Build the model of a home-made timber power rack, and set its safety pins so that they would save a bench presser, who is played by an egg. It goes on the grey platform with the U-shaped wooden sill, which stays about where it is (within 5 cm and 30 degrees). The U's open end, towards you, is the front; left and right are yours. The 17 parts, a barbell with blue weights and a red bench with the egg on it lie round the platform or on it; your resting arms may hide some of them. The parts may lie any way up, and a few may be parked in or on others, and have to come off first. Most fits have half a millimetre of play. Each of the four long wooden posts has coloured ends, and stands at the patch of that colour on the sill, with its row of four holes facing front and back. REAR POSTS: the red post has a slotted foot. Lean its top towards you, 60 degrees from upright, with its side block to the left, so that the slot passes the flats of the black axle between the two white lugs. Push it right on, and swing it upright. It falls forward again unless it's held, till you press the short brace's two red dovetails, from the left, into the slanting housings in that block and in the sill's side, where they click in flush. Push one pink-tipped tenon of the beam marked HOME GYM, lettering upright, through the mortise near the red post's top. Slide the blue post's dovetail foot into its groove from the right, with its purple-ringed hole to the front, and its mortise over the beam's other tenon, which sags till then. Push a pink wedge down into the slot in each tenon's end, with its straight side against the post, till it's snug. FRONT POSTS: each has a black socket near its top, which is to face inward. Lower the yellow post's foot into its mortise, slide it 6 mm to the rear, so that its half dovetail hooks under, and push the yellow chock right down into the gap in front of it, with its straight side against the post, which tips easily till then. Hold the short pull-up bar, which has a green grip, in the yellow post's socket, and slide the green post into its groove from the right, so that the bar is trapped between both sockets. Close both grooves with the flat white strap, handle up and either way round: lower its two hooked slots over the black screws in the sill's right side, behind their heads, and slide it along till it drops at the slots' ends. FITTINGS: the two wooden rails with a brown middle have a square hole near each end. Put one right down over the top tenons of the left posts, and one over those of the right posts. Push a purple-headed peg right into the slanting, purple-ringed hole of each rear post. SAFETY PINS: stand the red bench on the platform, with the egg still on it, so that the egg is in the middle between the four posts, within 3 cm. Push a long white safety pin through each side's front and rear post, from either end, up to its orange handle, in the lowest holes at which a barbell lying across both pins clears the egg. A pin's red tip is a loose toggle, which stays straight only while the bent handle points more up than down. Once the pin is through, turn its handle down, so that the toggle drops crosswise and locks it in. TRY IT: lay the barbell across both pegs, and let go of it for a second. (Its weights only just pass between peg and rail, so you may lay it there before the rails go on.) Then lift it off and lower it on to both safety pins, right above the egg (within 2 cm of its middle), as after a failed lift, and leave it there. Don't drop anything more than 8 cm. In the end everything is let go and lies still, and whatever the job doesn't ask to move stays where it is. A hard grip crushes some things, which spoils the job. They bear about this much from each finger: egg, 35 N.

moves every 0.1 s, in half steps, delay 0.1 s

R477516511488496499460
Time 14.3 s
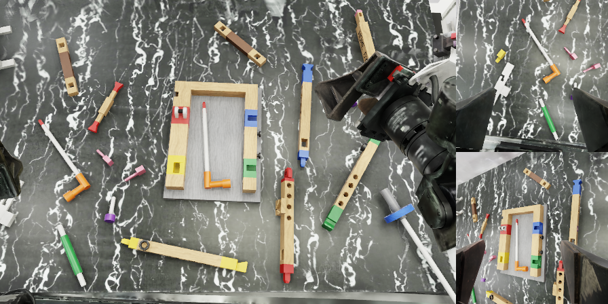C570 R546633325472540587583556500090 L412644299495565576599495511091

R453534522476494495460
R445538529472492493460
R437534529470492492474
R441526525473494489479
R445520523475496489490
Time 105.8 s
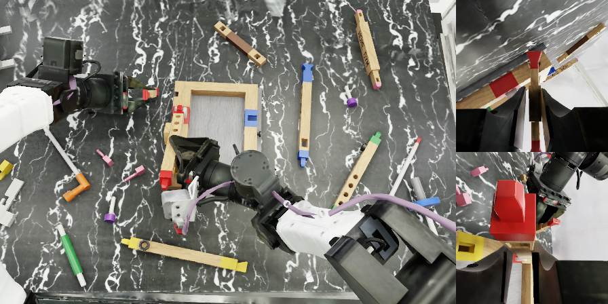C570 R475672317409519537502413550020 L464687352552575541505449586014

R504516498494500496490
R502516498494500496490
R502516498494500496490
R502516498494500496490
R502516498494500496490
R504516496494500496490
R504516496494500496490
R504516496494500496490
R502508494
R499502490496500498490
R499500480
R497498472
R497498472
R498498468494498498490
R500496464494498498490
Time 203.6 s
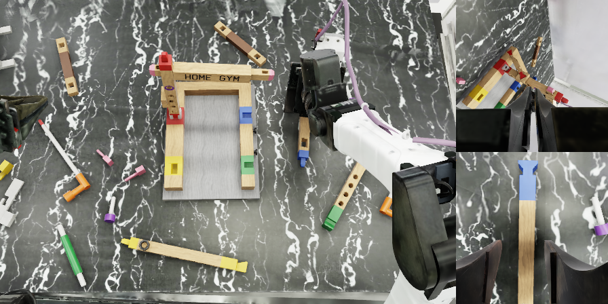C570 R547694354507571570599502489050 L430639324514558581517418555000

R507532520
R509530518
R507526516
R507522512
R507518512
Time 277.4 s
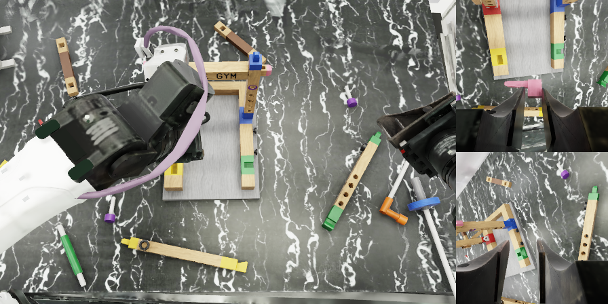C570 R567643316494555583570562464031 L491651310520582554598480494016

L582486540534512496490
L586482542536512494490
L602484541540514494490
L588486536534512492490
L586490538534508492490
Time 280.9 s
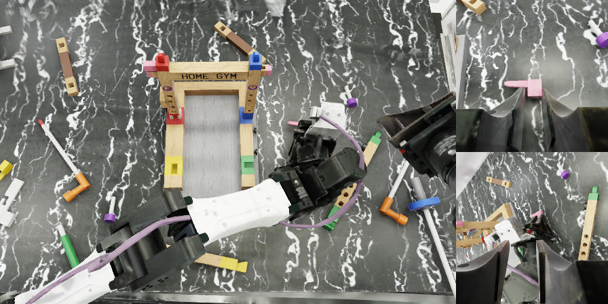C570 R567643316494555583570562464031 L544694337508532594600503491016

L492490534512490491490
L494484532512490491490
L496478530512492491490
L495476528512492491490
L495478526512492491490
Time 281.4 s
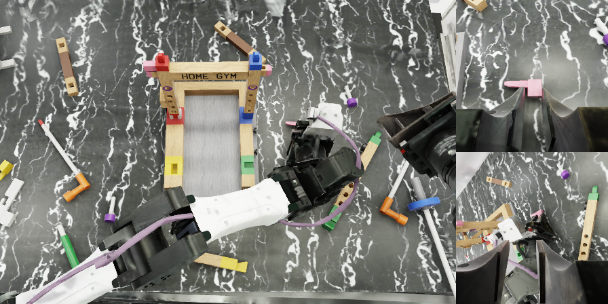C570 R567643316494555583570562464031 L544695338507531595600503492016

L495478526512492493490
L495482524510492494490
L497486518508494496490
L501490510504498496490
L504494502
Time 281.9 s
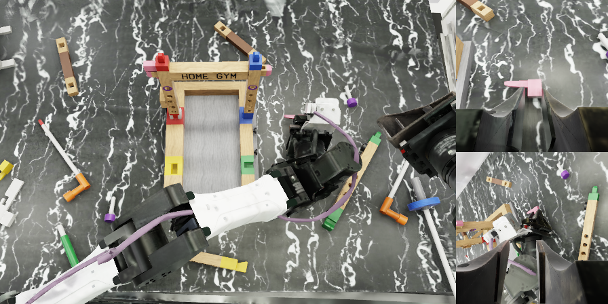C570 R567643316494555583570562464031 L543693341504527596600501496016

L506498496
L504500496
L504500496
L504500496
L502500496
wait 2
L502508496500500502490
L504514494
L504518494502500504490
L504522492
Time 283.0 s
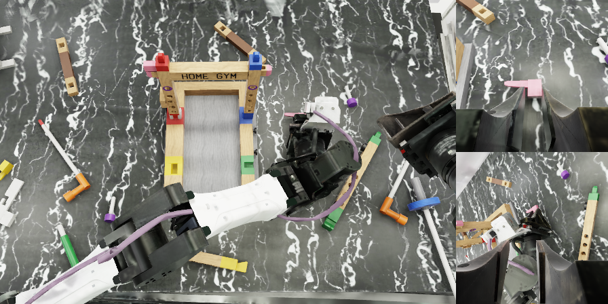C570 R567643316494555583570562464031 L543693342504526596600500496016

L504526494
L504524494
L504518492
L506510492
L504506494
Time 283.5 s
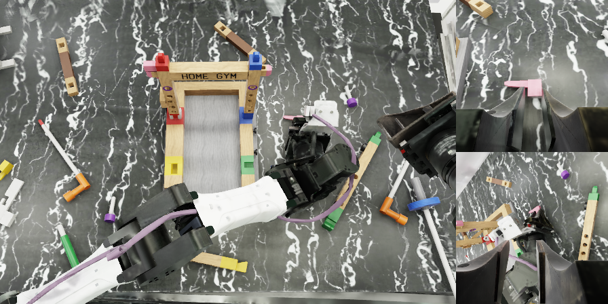C570 R567643316494555583570562464031 L543697342504526596600502496016

L504504494
L504504494
L504506492
L504506494
L502504494
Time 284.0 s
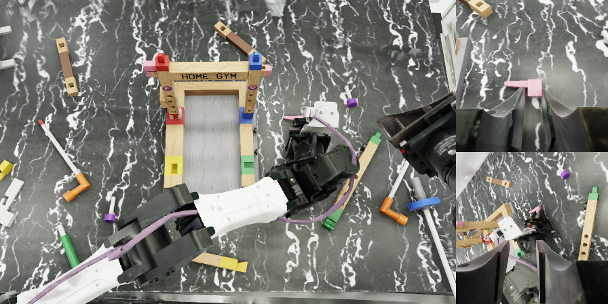C570 R567643316494555583570562464031 L543697341503526597600502496016

hold
hold
L498498502
L498498502
hold
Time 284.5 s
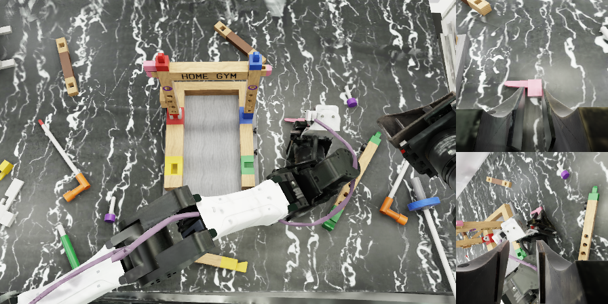C570 R567643316494555583570562464031 L544697340503525597600502496016

L500500502500500500514
L500500500500500500511
L500500500500500500510
hold
hold
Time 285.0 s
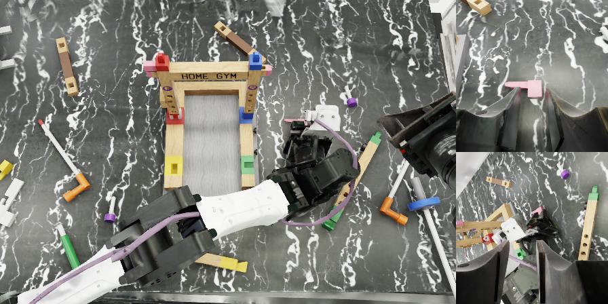C570 R567643316494555583570562464031 L543697340503525597600502496027

hold
L499492490
L499482478
L498474468
L498466460
L498448454
L494434452
L478410461498500500500
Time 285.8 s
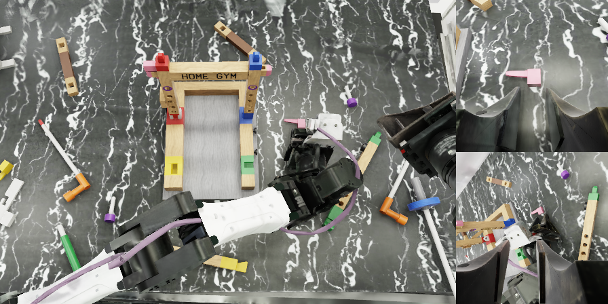C570 R567643316494555583570562464031 L544696335504525597600505495027

L465390472498498502500
L455384480498498504500
R491518516498496494500 L445386487498498504500
R486536533495492486500 L437398489496498506500
R478552547493486478500 L431410491495498510500
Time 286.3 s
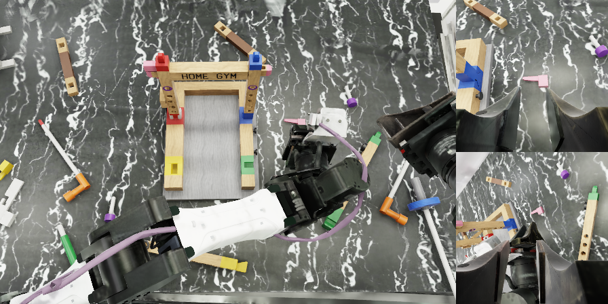C570 R566646318492558581572560464031 L538677330504525597600505495027

R484540543497488480500 L444434493494500508500
R486538543501488476500 L438436497492500508500
R486536545503488474500 L430438500493500510500
R479546551502486470500 L422432498491502510500
R482542543501488474500 L436440497492502508500
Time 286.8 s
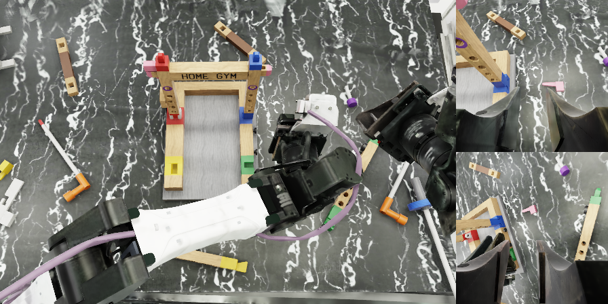C570 R561655324491563577580550468031 L529666330501526596600508496027

R484542541503490474500 L436436495492504504500
R482540539505490472500 L434440493490506505500
R476550541502486470500 L421446490488506507500
R480544533503488476500 L434456493490506506500
R481546529503490474500 L431452491490506503500
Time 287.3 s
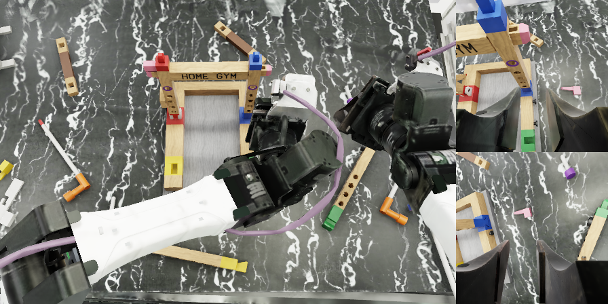C570 R556665329493568573589537475031 L518653330501528596600508497027

R479544527505488474500 L427458490490506503500
R471556527502486470500 L417460486488506505500
R479552519501488476500 L429466490490506505500
R481554515501490474500 L429464488490506503500
R481552513501490472500 L425470484490508501500
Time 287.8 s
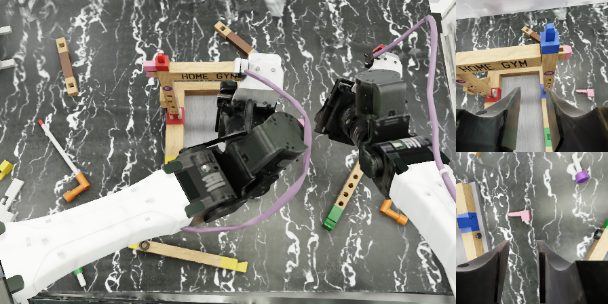C570 R551673333495569572595525483031 L507643330502529596600506496027

R473562513500486470500 L413476480486508503500
R476558509499488474500 L427480484488506503500
R483560511501490476500 L427474484490506499500
R485562513503490476500 L427484480488508499500
R481572515503488474500 L413492474486508501500
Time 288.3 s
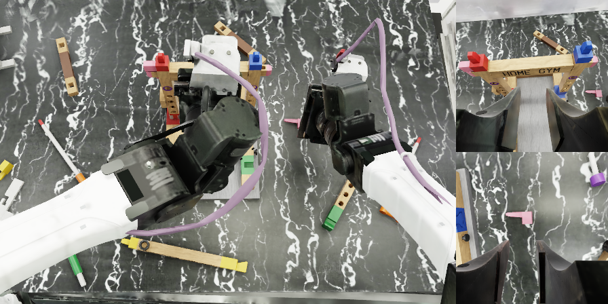C570 R545683336497571570599513491031 L494636328503531595600503495027

R484564509501490478500 L427494480488506501500
R494542502503496484500 L427492476490508499500
R504516500505500490500 L426498472488510497500
R508506500506502492500 L414508468486510497500
R508508494504502494500 L431504475488508497500
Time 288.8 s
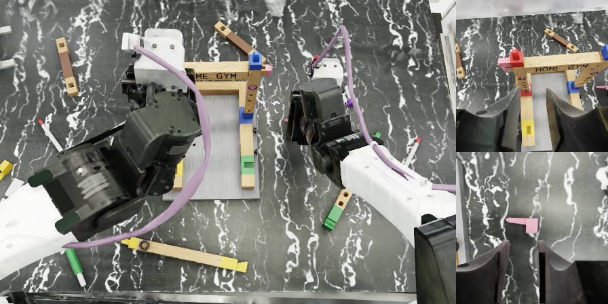C570 R542690338499571570600505496031 L476630326505534594600498496027

R508510492502502494500 L434504469490508495500
R505512490 L434514467488510495500
R505510490 L420526462484510495500
R504508492 L432520469486510497500
L438518465488510493500
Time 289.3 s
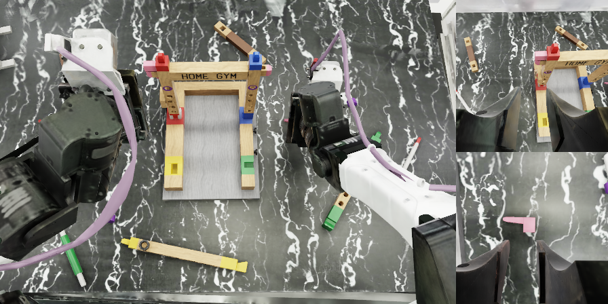C570 R543691337501571570600503496031 L462628322506535594600492497027

L440528461488514493500
L430542456484514493500
L442536463486512495500
L448534465488514493500
L450546466486516495500
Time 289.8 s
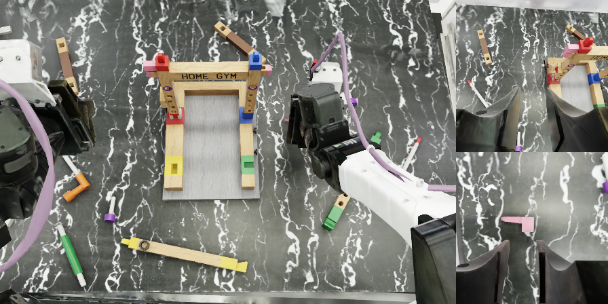C570 R543691337502571571600503495031 L448626317508534594599485497027

L438560465482516495500
L452550468484516495500
L463550482482520499500
L466560496478522503500
L458572506474522507500
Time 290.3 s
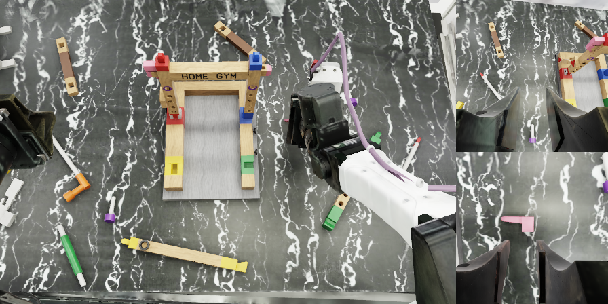C570 R543691337502571571600503495031 L434630315509537592599483497027

L468570504476520505500
L484564505476524505500
L496554506480526505500
L494550508482522505500
L492542508484518505500
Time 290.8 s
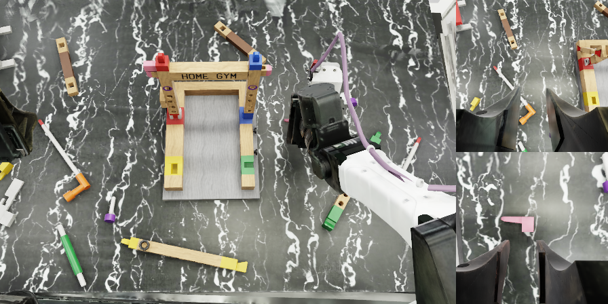C570 R543691337502571571600503495031 L425640318509549587599489496027

L498532504486516503500
L500524502490516501500
L502516502492514500500
L500510502494512500500
L502510504494512498500
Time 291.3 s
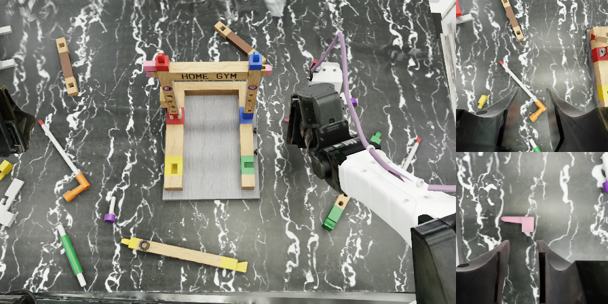C570 R543691337502571571600503495031 L421646320510556583600493493027

L500506504496512498500
L504502504498510496500
L510498499498510496500
L514494499500510496500
L514492497500510494500
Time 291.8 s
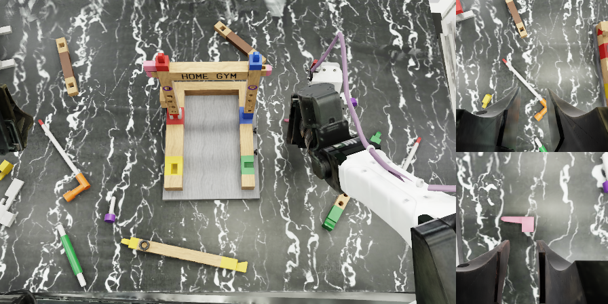C570 R543691337502571571600503495031 L420647321509558581600494493027

L514494497500510494500
L514494497500508494500
L512496497500506494500
L508498498
L504500498
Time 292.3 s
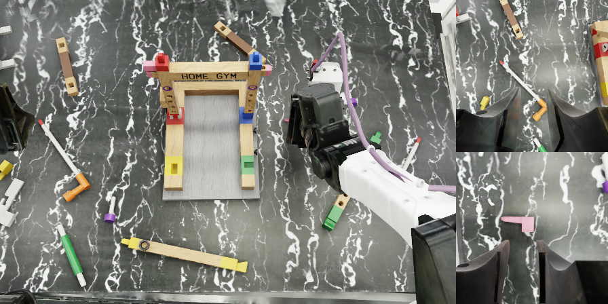C570 R543691337502571571600503495031 L421646321513557581599492489027

hold
hold
hold
hold
R504510504500502500510
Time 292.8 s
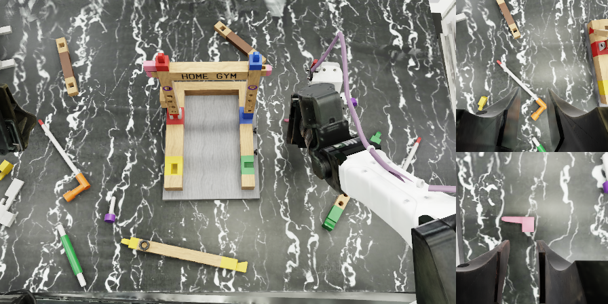C570 R543691337501571571600503495032 L422646321514557581599491488027

R508520508500504500510
R509528512500504500508
R507532514
R505530516
R507534516
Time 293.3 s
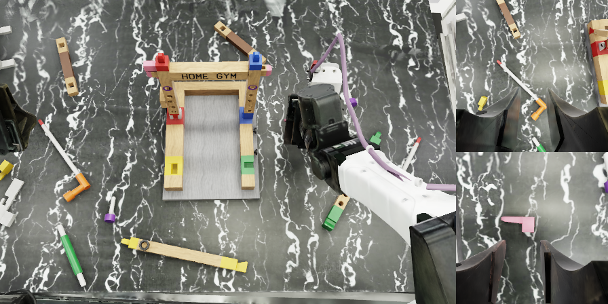C570 R543693337501571571600503495040 L422646321514557581599491488027

R507532518
R505530518
R505532518
R505530520
R505528520
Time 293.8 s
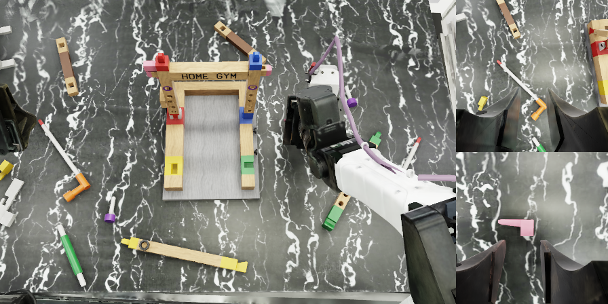C570 R543696338502571570600503495040 L422646321514557581599491488027

R505522518
R505516516
R503512516
R503512514
R503514514
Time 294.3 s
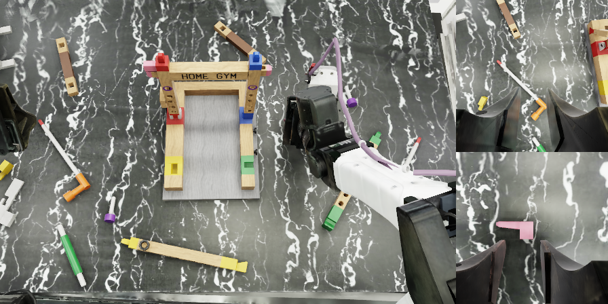C570 R544698339502571570600503495040 L422646321514557581599491489027

R505512512
R503506510
R500496508
R498496506
R498496504
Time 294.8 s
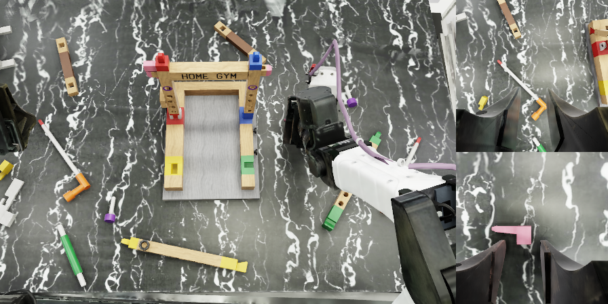C570 R544699340502571570600503494040 L421646321514557581599492489027

R498496504
R498496504
R498496504
R498496504
R498496504
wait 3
R500502498498500498466
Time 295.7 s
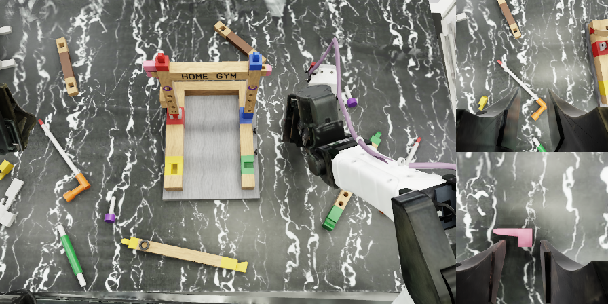C570 R544699341502570571600503494040 L421646321514557581599492489027

R500502498498500498466
R500502498498500498476
R502504494498500498492
R502504494498500498492
R502504494498500498492
R502504494
R504502496
R504502496
R504502496
R502502496
R502502496
R504502496
R504502496
R504502496
R502502496
R502502496
R502502496
R502502496
R502482498
R500462500
R502438496504494500490
